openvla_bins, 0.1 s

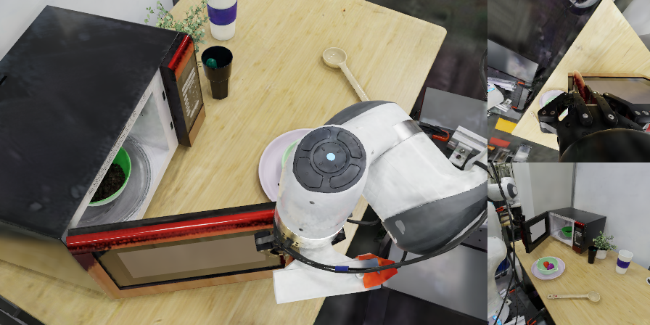R 82 143 772, -1 43 90, -99 12 -7, 24. Camera 972, 0 -54 -84

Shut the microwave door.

127 121 133 127 124 123 0
